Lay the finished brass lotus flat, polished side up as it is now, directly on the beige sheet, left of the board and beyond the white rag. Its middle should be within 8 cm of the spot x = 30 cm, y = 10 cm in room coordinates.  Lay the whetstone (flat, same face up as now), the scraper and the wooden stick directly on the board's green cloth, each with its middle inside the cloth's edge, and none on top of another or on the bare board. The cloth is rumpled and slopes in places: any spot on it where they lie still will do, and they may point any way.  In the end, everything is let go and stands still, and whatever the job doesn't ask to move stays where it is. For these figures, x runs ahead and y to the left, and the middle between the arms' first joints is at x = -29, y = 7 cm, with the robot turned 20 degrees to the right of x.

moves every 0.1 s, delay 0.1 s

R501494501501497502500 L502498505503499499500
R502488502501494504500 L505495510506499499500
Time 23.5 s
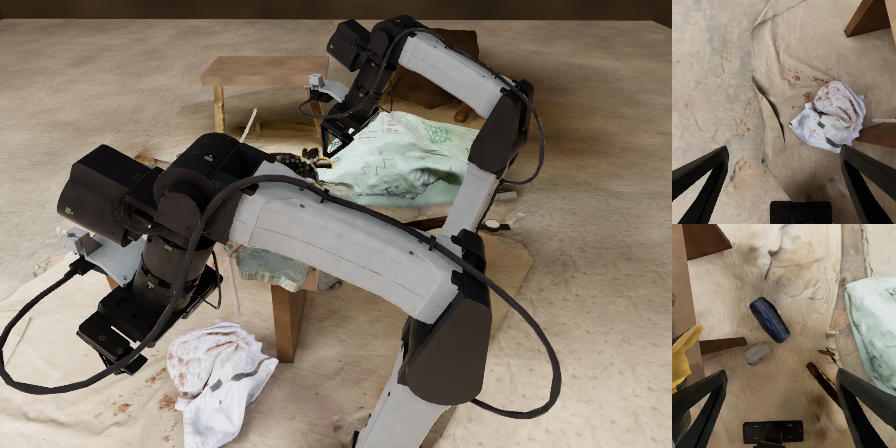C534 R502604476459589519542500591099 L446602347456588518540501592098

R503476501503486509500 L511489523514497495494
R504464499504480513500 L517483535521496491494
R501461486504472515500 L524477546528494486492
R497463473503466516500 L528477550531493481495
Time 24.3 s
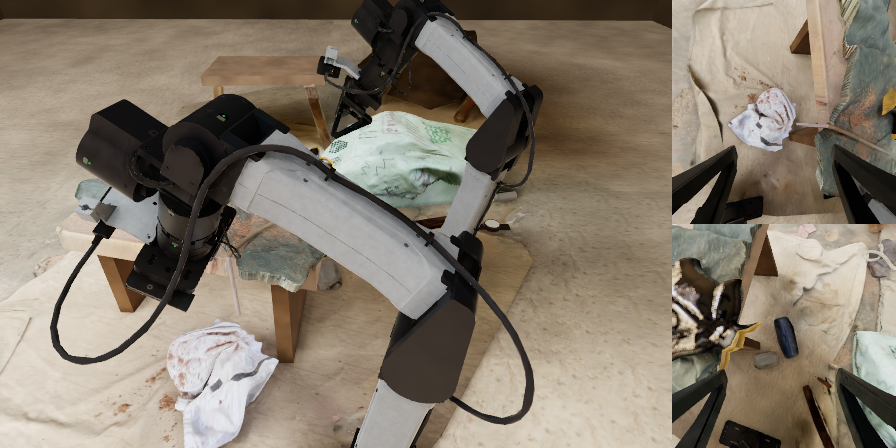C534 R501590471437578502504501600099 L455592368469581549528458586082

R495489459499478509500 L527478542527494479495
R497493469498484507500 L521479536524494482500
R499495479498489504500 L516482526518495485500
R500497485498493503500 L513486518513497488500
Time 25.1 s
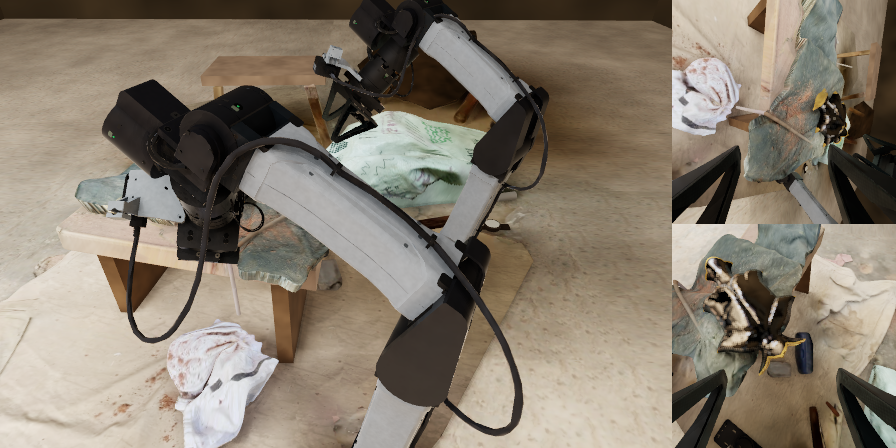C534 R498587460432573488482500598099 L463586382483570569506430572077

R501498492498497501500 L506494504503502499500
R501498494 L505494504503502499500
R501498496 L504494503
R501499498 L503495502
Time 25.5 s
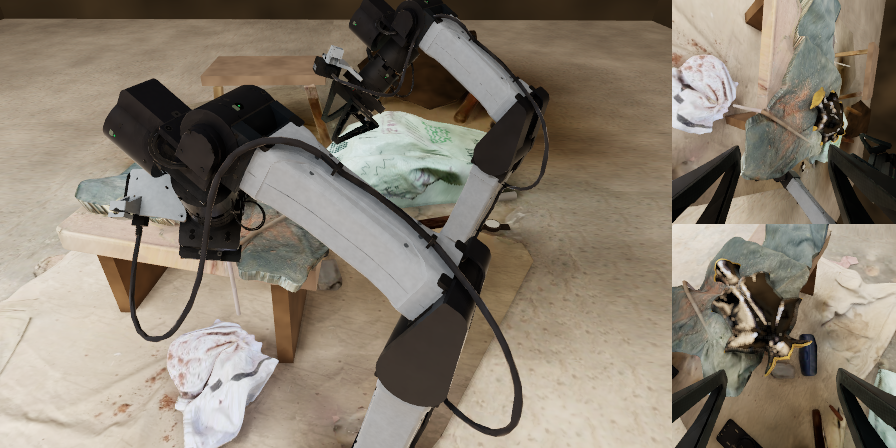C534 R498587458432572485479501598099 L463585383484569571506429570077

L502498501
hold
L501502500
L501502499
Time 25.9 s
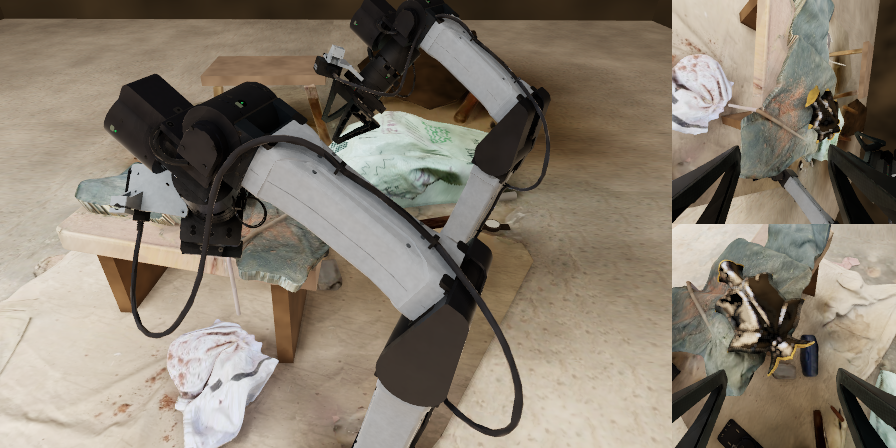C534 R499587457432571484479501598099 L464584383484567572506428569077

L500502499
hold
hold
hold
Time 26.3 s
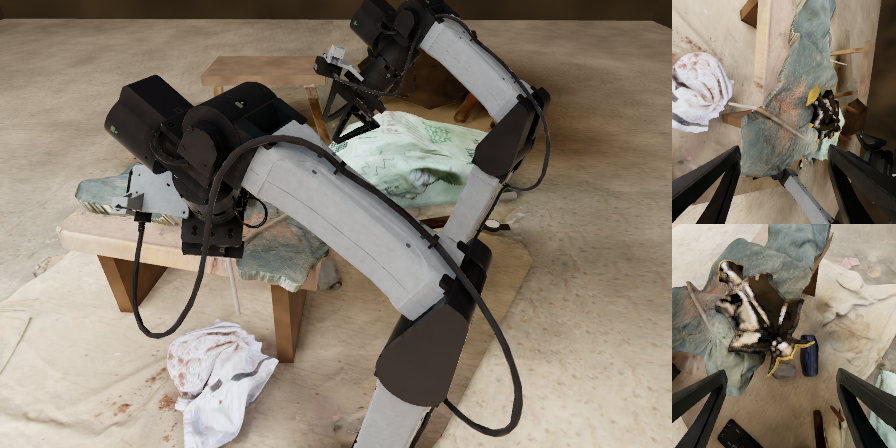C534 R499587457432571484479501598099 L464584383485568572506428569077

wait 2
R499502501502497502500
R498504502504495504500
R495507502509488509500
R492507504513482514500
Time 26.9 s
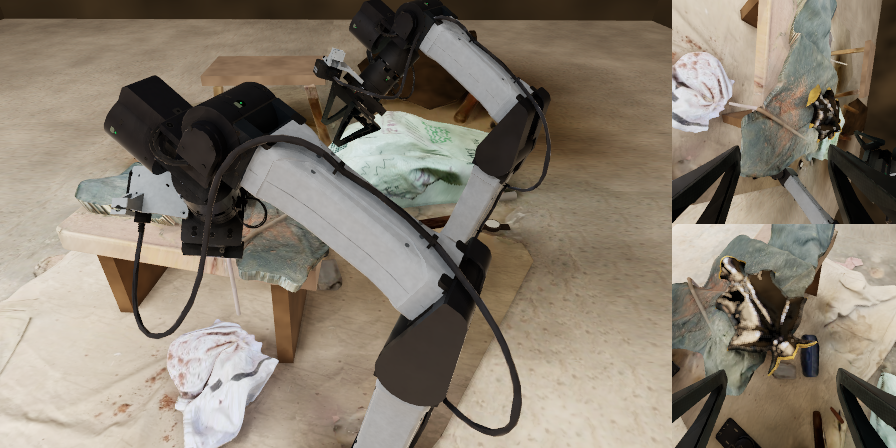C534 R499588457432571482475500597099 L464584383485568572506428569077

R489508505516475516500
R486508506517470517500
R486509505515468515500
R486512504512468512500
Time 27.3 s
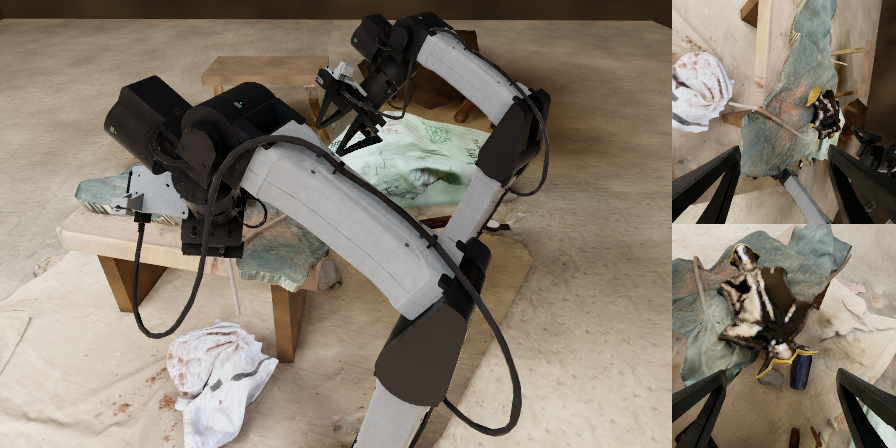C534 R497592458429566476456485589099 L464584383485568572506428569077

R489512502509472509500
R493510498507476507500
R495510495503485504500
R495510495499491502500
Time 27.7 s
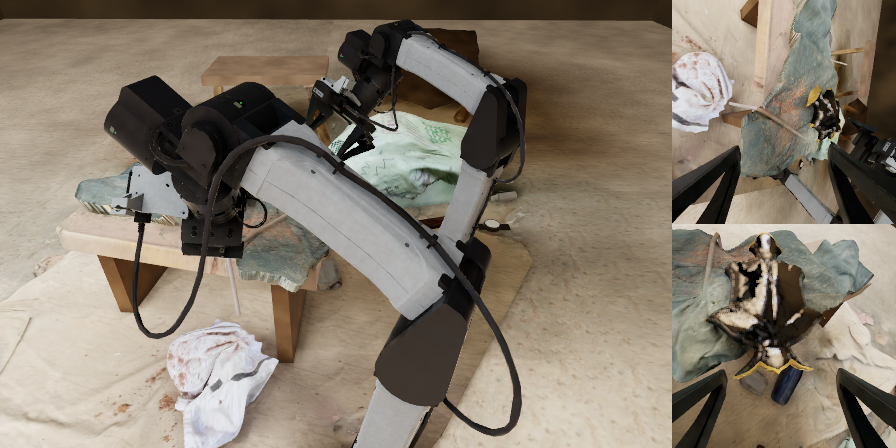C534 R493597460432564463436474572099 L464584383485568572506428569077

R495514494493496497500
R494518495488498492500
R493516495487498491500
R495514494487499491500
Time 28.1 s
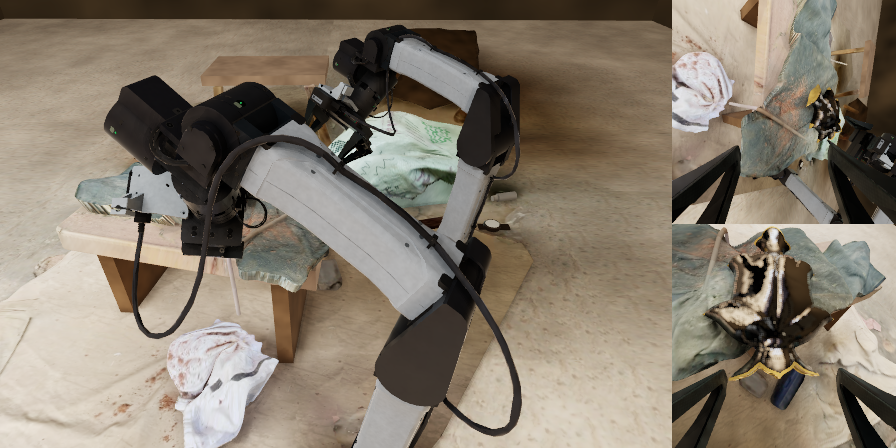C534 R492600460435564459432476570099 L464584383485568572506428569077

R498507494491500494500
R500502493493500496500
R501500494494500497500
R501500494494500498500
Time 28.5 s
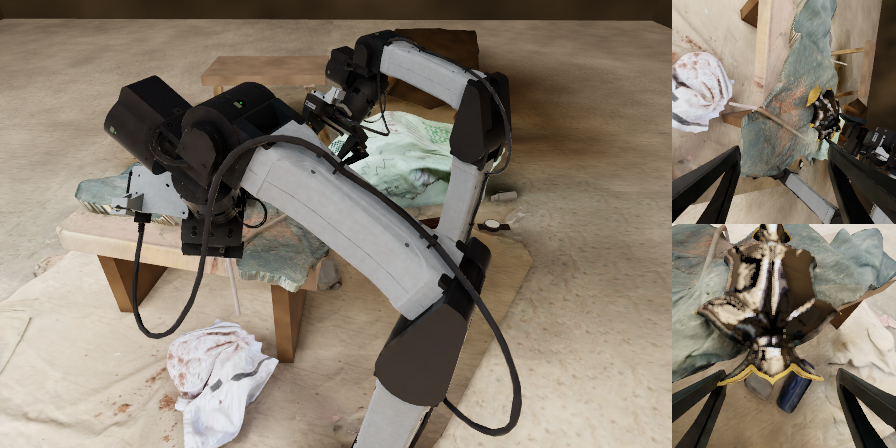C534 R491603460438564455431483570099 L464584383485568572506428569077

R500500495495500498500
R500500495495500498500
R500501496496500498500
R500500497497500499500
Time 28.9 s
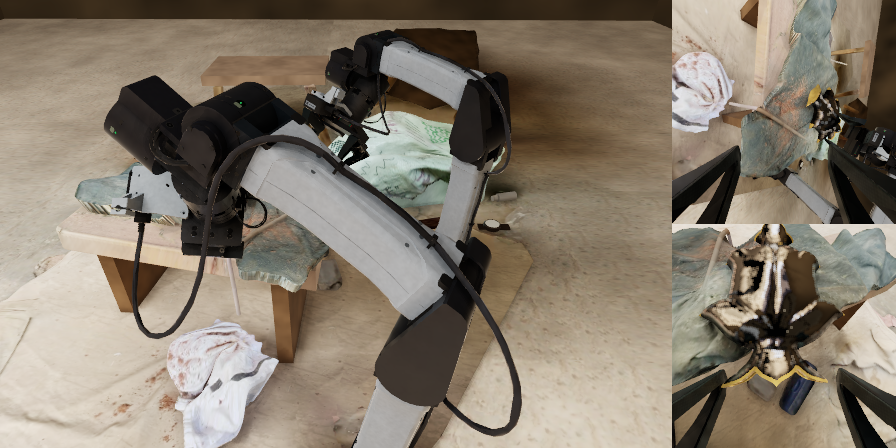C534 R491603459439564453431485571099 L464584383485568572506428569077

hold
hold
hold
hold
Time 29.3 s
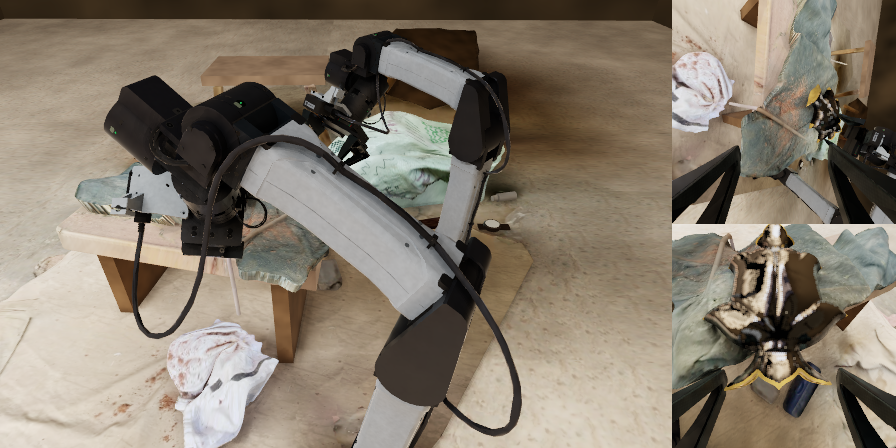C534 R491603458439563452431487571099 L464584383485568572506428569077

hold
R500499500
R500498500
R500498500500500500462
R500498500500500500462
R500499500500500500478
R500499500500500500478
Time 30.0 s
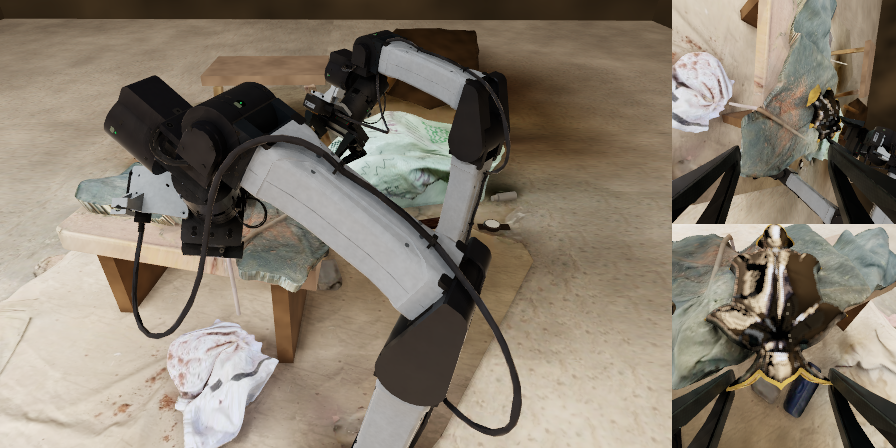C534 R491603458439563452431488571084 L464584383485568572506428569077

R500499500500500500478
R501492499500504498490 L502501506504498498500
R501485498500508497490 L504501511507496496500
R501474490500516494490 L508502522515492492500
R500465484500523492490 L513498532522488489500
R499459476500528491490 L515494540529485487500
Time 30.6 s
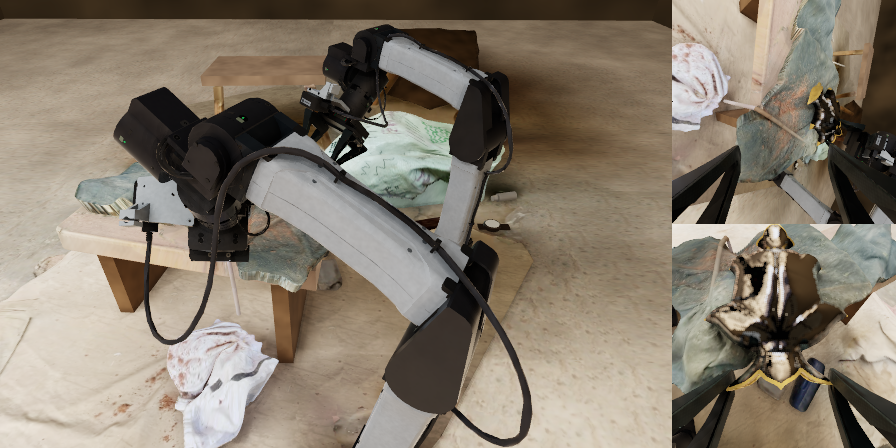C534 R491600456442568456435493576084 L466588387486566574499425566077

R497455473499532492490 L511488545534482486500
R495459477499531494490 L506485548536479485500
R494463484499531496490 L502482549537477484500
R494471493500527499490 L497479547538476485500
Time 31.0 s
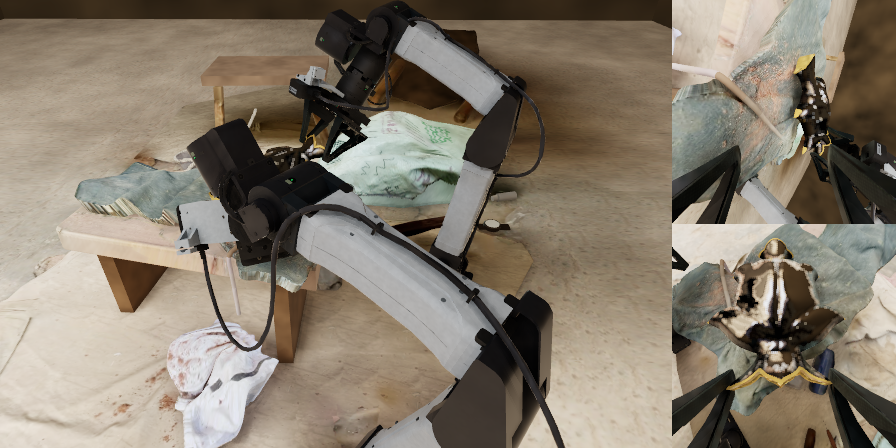C534 R492591445444577469452500588084 L475594400486549586479413545077

R493476500501523501490 L494476543538475485500
R491483508502517503490 L488474540533478488500
R490486513503513505490 L485472538528481491500
R489489515504509507490 L478475539521485495500
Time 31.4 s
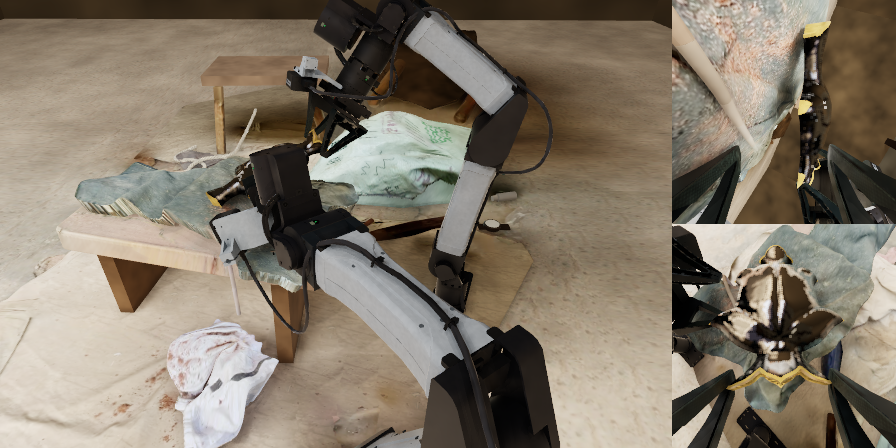C534 R493586440446580475466506594084 L478595414478529593461410518077

R489489515505508507490 L476484541515489497500
R489489515506507507490 L475490541510492499500
R489489515506507508490 L478490541508494500500
R489490514506505508490 L483494533505496500500
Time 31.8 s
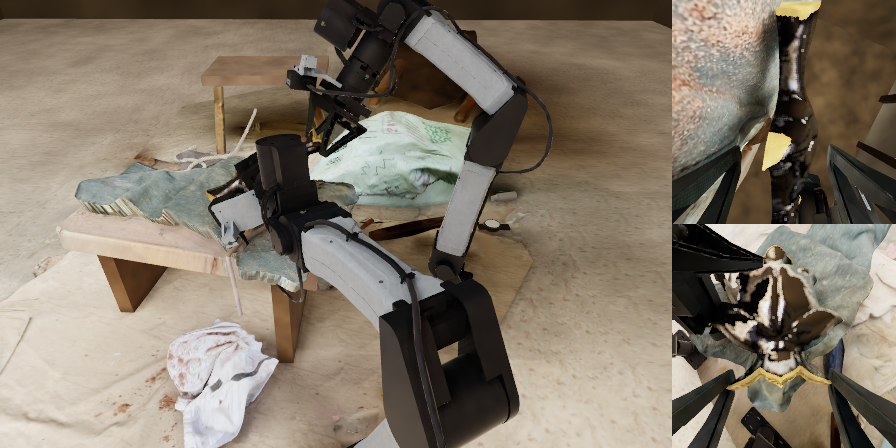C534 R493586440445580476468507595084 L472592428471519594458409505076

R489491512505504507490 L487499526503496499500
R490491511505503507490 L492502514502497498500
R492492508503502506490 L497503508501498498500
R494493504502501505490 L499503504501499497500
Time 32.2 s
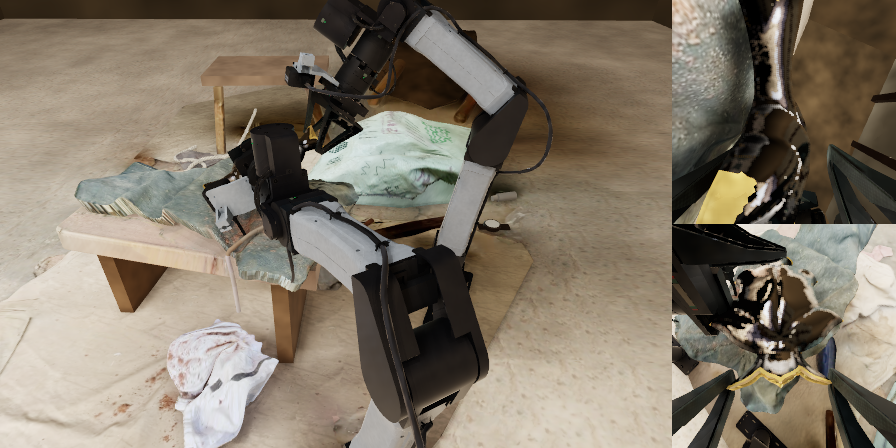C534 R491585442443580481472503596084 L468591435468515594459409501076

R495493502501500505490 L499504503
R496494500501499504490 L499504503
R498495499500499503490 L499503503
R499496497 L500504502
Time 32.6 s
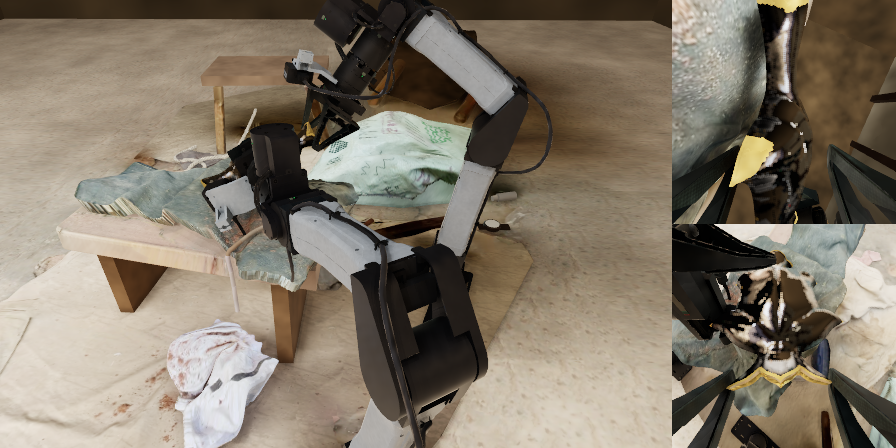C534 R490585444441579484474500597084 L468591435468515594459409500076

R500497496 L500504502
R500497496 L501504501
R501498496 L501504501
R501498496 L501504501
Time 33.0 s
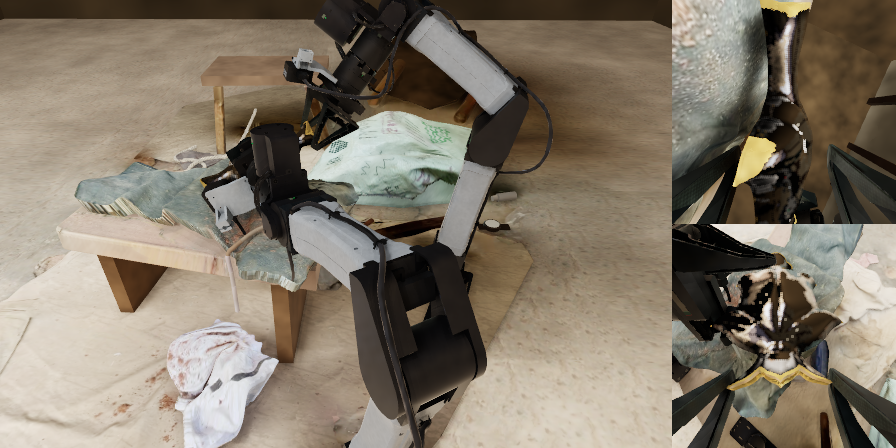C534 R490584444440578484474499597084 L467591436467514593458409499076

R501499496 L501504501
R501500497 L501504501
R501500497 L501504501
R501500497 L501503501
R501500497 L501504500
R501500497 L501503500
R502500497 L501503500
R502500497 L501503500
R501500497 L501503500
R501500497 L501503500
R501500497 L501503500
R501501497 L501503500
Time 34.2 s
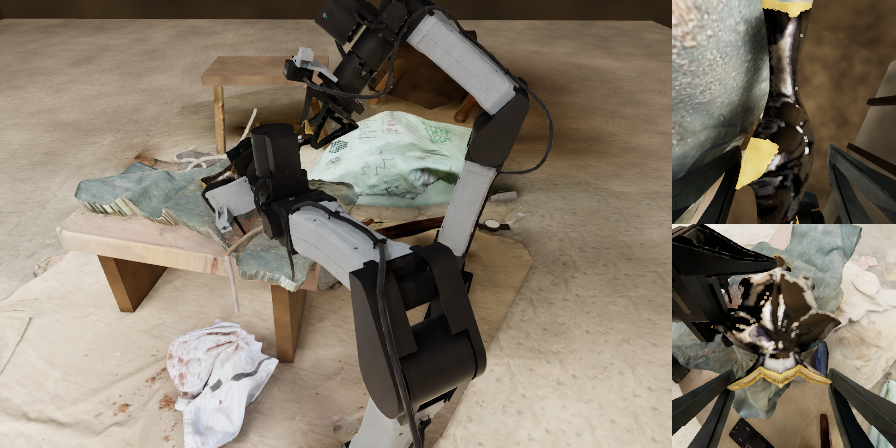C534 R490584444439578484474499596084 L467591436467514593458409499076

R502501498 L501503500
R502501499 L501503500
R502501499 L501503500
R502501499 L501503500
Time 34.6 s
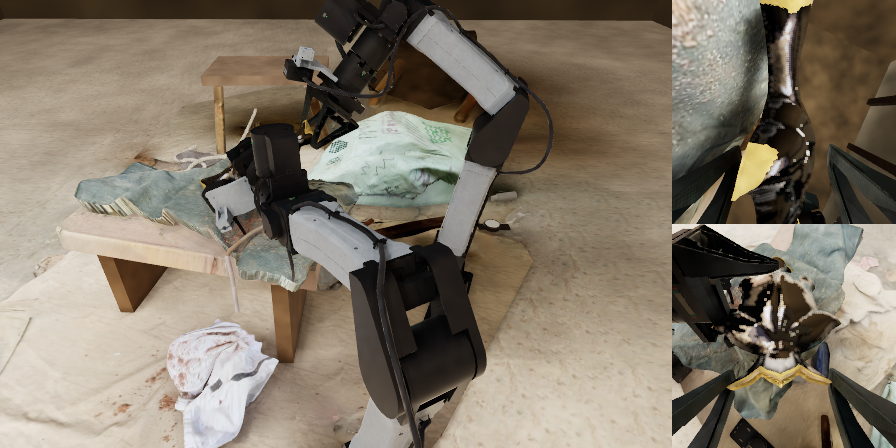C534 R489583444439577483473500596084 L467591436467514593458409499076

R502501499 L501503500
R502501500 L501503500499500500460
R501501500 L501503500499500500460
L501500500500500501460
L502506500497501500472
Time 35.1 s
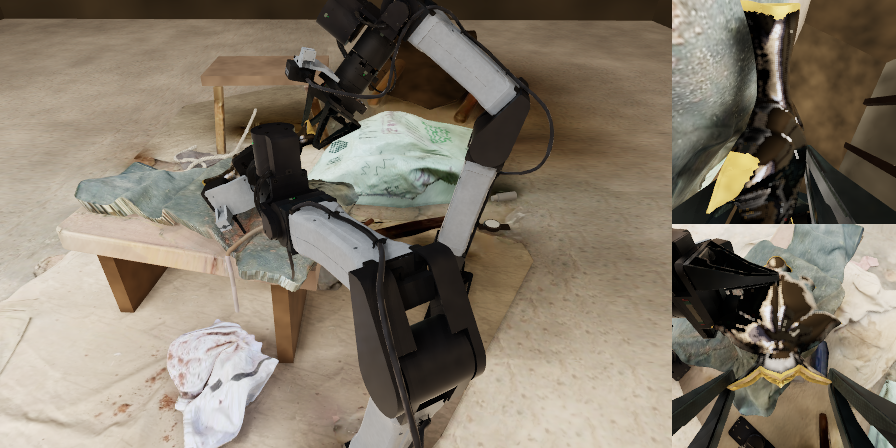C534 R490584444440578483473500596084 L467590436466512593459409496036

R498501500 L503507500497501498476
R497501500 L503507500497501498476
R497501500 L503506500498501498476
R498501500501499500516 L503506500498501498490
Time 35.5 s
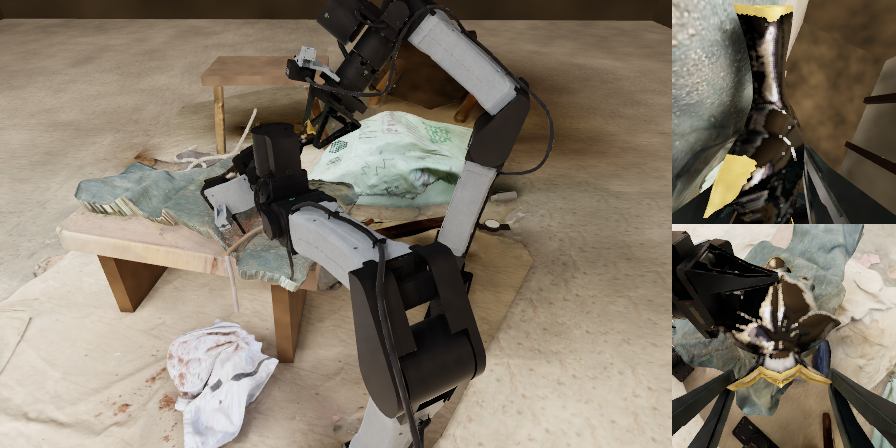C534 R491584444440578483474501597084 L467590436466512593459409497034

R498501500501499500516 L503506500498501498490
R498501500501499500513 L503506500
R503507504501501496500 L501504499499500496490
R505512505501502494500 L499503499500500496490
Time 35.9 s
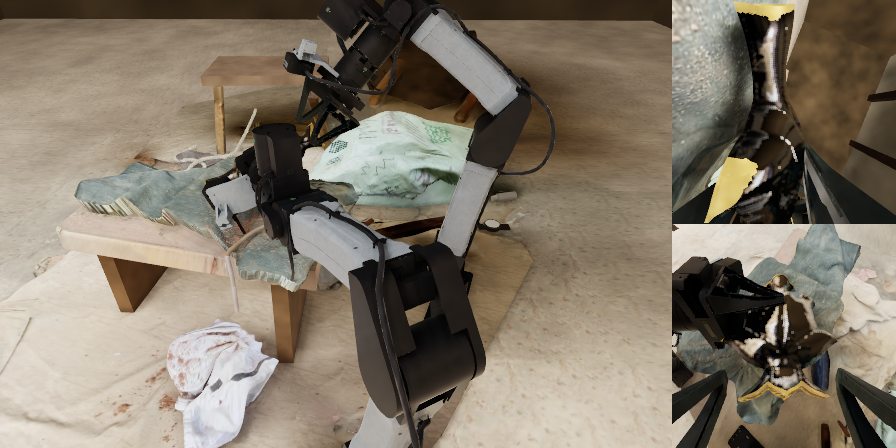C534 R489581442435574481471499596098 L468590436466513593461408499034

R505512505501502493500 L499503499500500496490
R509511505502503497500 L499503499500499496490
R512509506503503502500 L499502499500499496490
R524503507507502510500 L497495492498498498490
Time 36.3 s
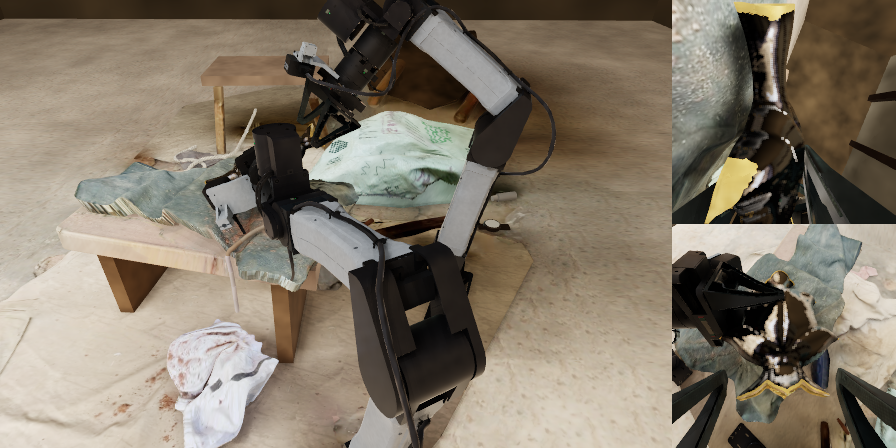C534 R490583442437575481471500596098 L468591436467513593461408499034

R532491510511502520500 L494488486496496499490
R543484526519502519480 L482480469493494502490
R548481538524501514480 L469473452491491505490
R542504547525499502481 L452475438492489508490
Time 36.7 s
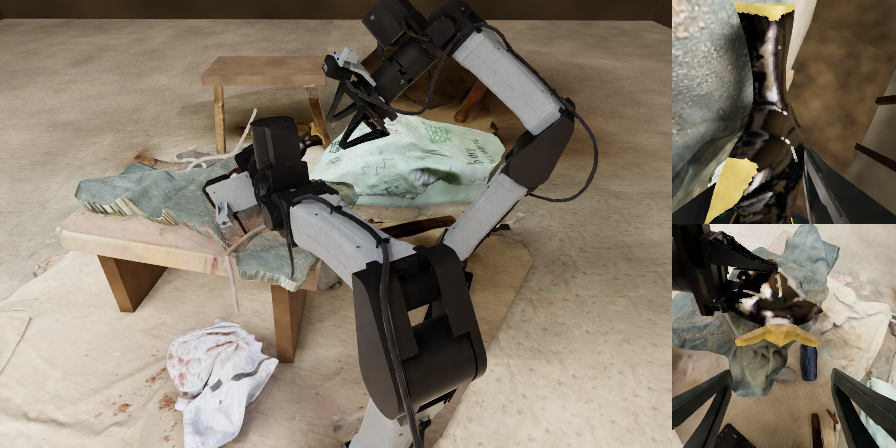C534 R504581448425567495479483596084 L468590434469520593458409505034

R539531544521496491492 L436476429493486511490
R534556536514493483500 L425477426495485515490
R533565531509493482500 L417479425494483518490
R531565528503493483500 L419479429494485520490
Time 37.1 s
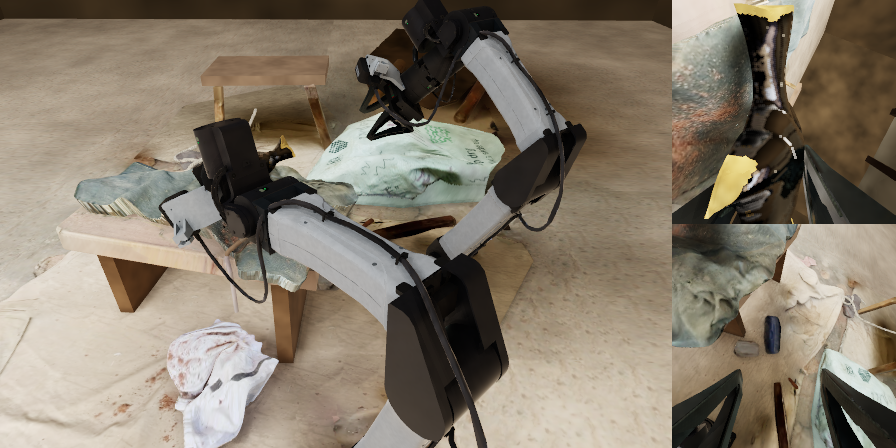C534 R517590465431571515484465592071 L454590415466531589453412513034

R531564529498494484500 L426472435495489523490
R530563529493494485500 L423478438494489526490
R530565530488495486500 L422480441493491529490
R531568532485496487500 L424475451493494536490
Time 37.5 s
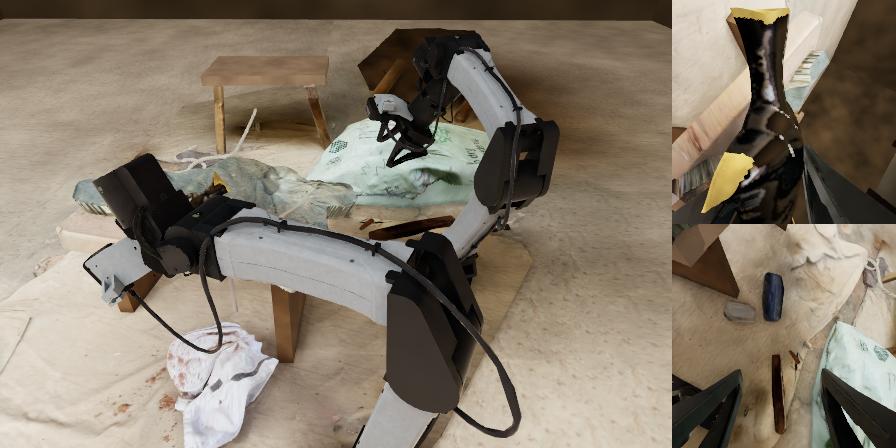C534 R527609476444582513478471593071 L435598397463540584445418515034

R533568534484497488500 L412488448491489539490
R534567534486497490500 L403504449488484540490
R534565533488497492500 L394521448485479541490
R531566529491497493500 L389540448481474540490
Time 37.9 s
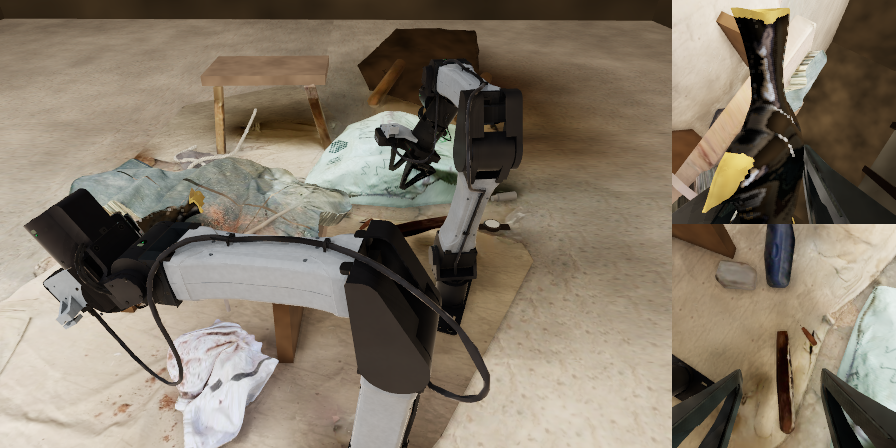C534 R537631489453588497476490597071 L427600392472532590450415515034

R528566525493497493500 L385560446477468538490
R520559516495497495500 L392579449476466534490
R515553510497498497500 L412578459480475530490
R509540503498499498500 L439532479488489539490
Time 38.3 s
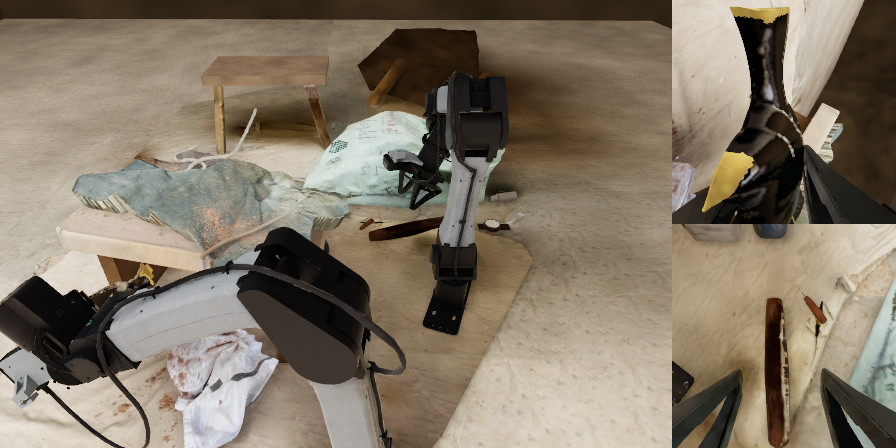C534 R544651497458590490474498596071 L405637380457549576443420519034

R506531499 L442487495495498551490
R504518497497500499500 L442469504499501555490
R503512495495500499500 L445476506500502552490
R503508492494501499500 L454483505499501545490
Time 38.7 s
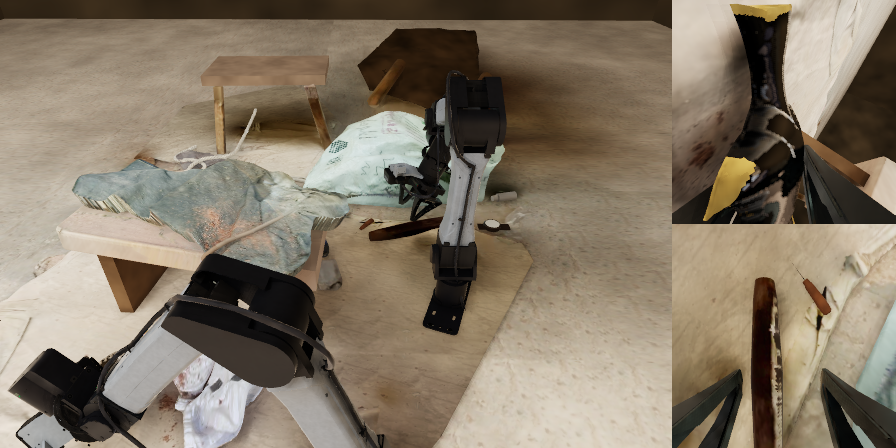C534 R545659500459591492472496596071 L400661378452552570445419522034

R503506490494501499500 L462490501498499537490
R503505489493501500500 L469494497497497530490
R503505488493501500500 L472499494495496525490
R502505488493501500500 L476502491495495521490
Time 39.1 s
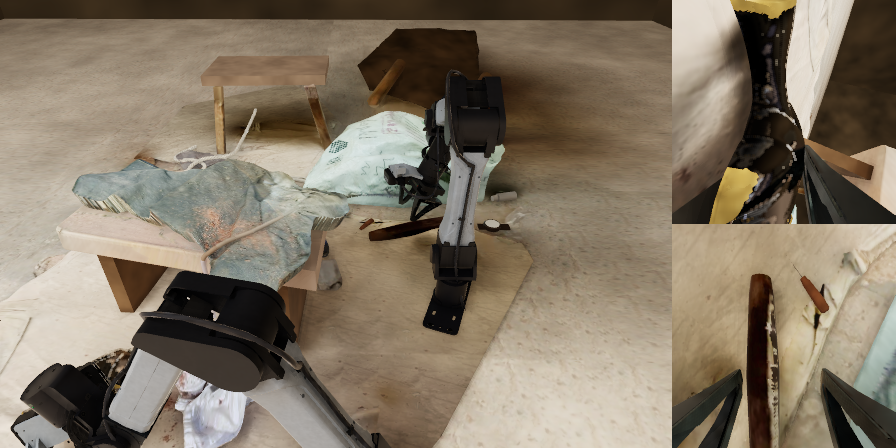C534 R545659500459591493472495596071 L395664381447539575463409520034

R501504489494501500500 L479506489494494518490
R501502491496500500500 L480504488494493515490
R500500495 L481502487493493513490
R500500497 L483501487493493511490
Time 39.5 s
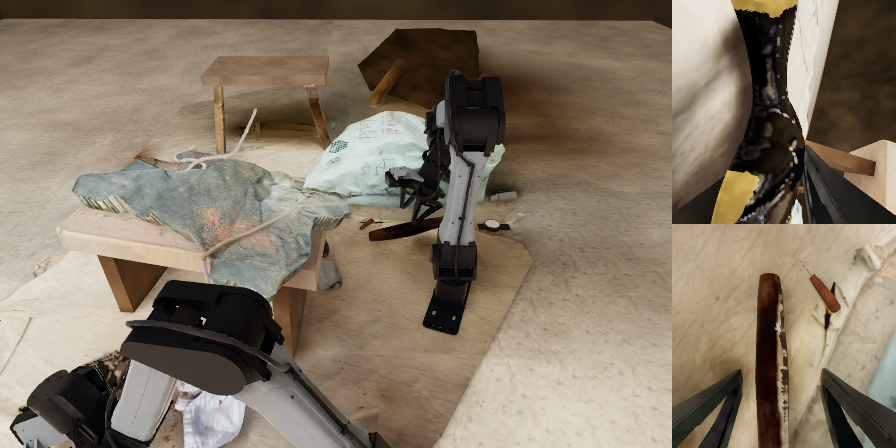C534 R546661498459591489473500596071 L394665382445533576470406519034

L483501487493492511490
L483501487493492511490
L483501486493492510490
L484501486493492509490
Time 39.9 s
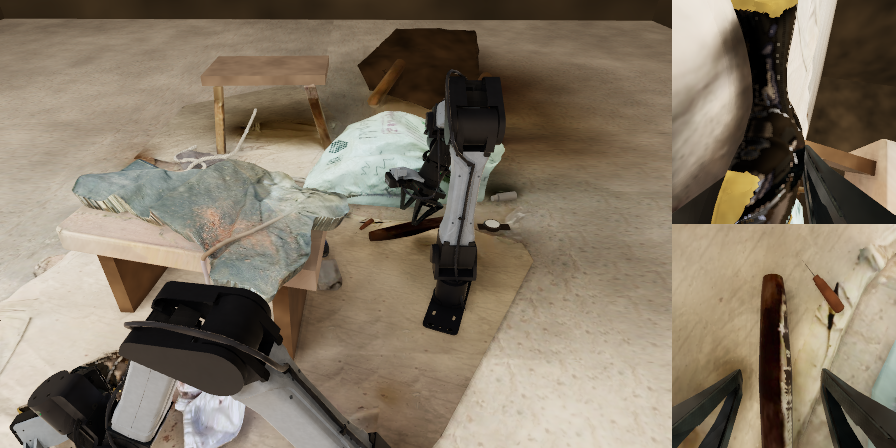C534 R546661497459591488473501596071 L394665382445533577472406519034

L484501487493492509490
L485501487494492508490
R504504498 L484503488493492507517
R508509496500501500500 L483505489492492506517
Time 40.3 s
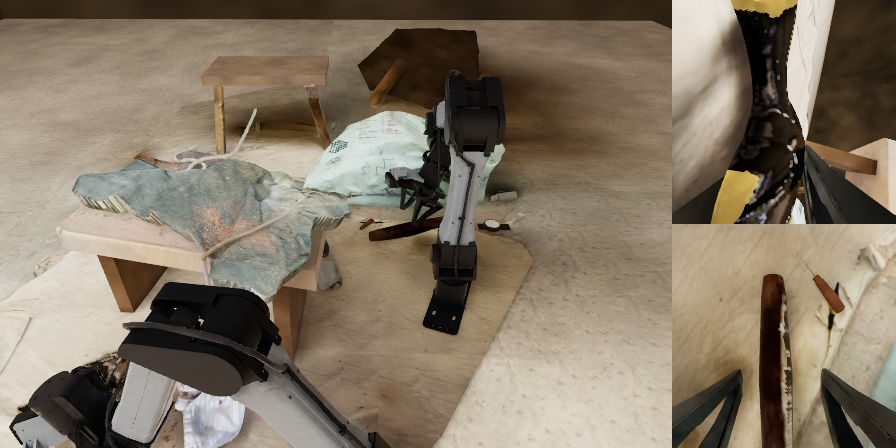C534 R546661497459591488473501596071 L393665382444532576473406520035

R508514496 L482505490490493504532
R506517501 L483496494490495504519
R503519505503500499500 L487501492486495500514
R502520507504500499500 L494506488483495495505
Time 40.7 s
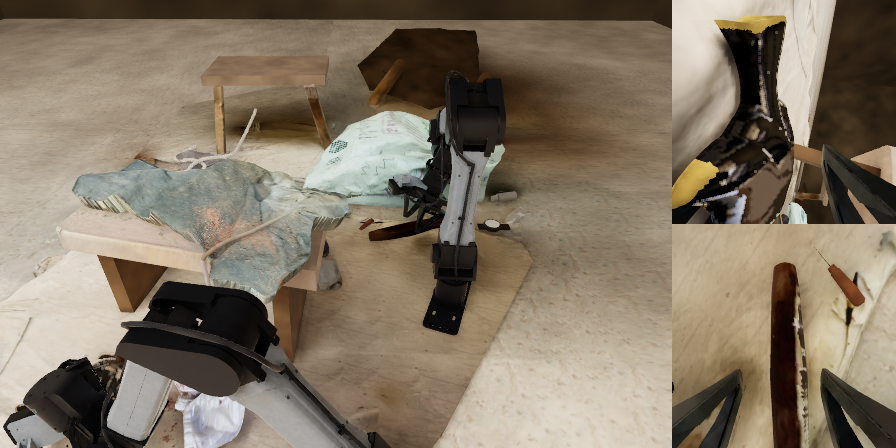C534 R548665494459590485474504596071 L391665382443534574473406522067

R502519508504500499500 L495507488485495496500
R502518509504500500500 L496507487487495498500
R502512510504500500500 L496507486490496500500
R502507509504500500500 L497506486492496501500
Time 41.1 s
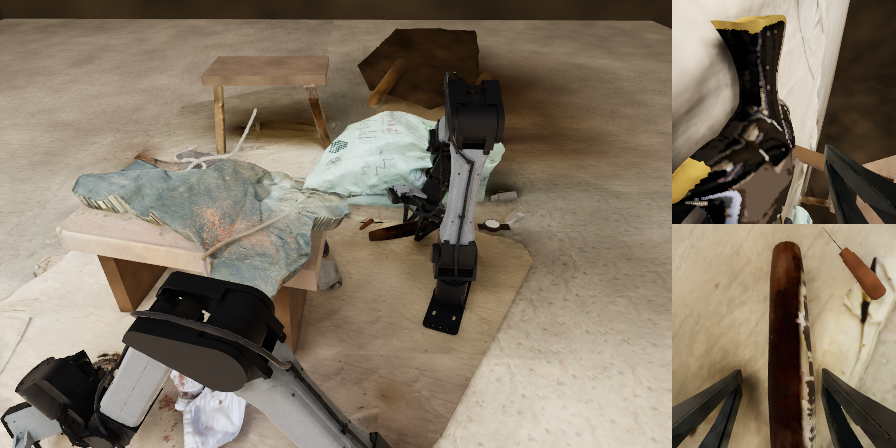C534 R548670494459590485474504596071 L390665383444542571469409529071

R501502508504500500460 L497506487492496501500
R501501507503500500460 L497506488493496501500
R500501505502500500460 L497506487493496501500
R500501504502500500474 L497506487493496500500
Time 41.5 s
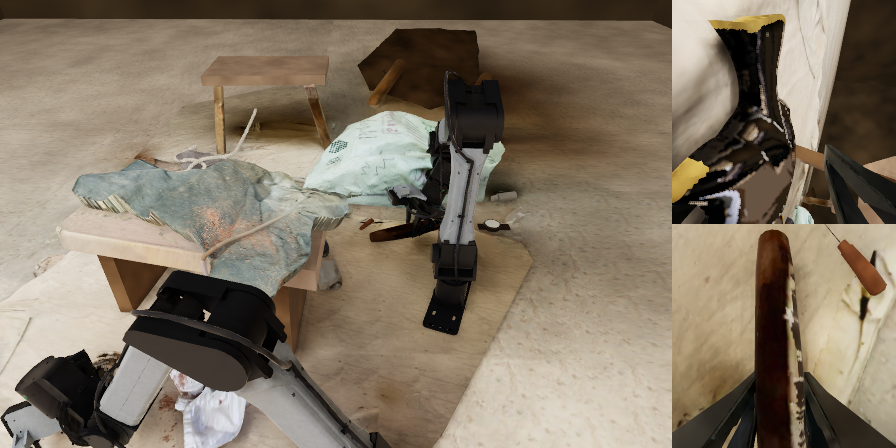C534 R548671495459590487474502596037 L390666383444542571469410529071

R500501504502500500474 L497506487493496501500
R500500504502500500474 L497506488493496500500
R500490504 L502507482489496497500
R500479504 L507508477485496494500
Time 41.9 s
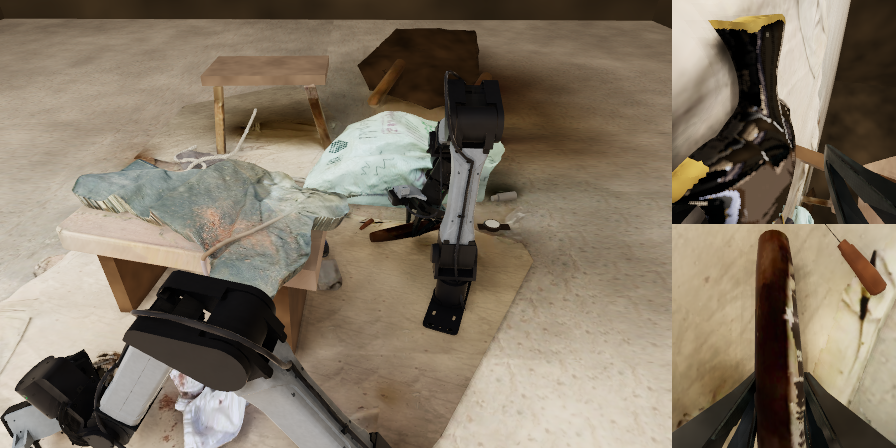C534 R548671495459590487474502596037 L390666383444543571469410530071

R496455502 L514509470482496491500
R492432499 L519510464481497489500
R476419487501503502490 L522507460481498490500
R460419472498505503490 L524505456482498490500
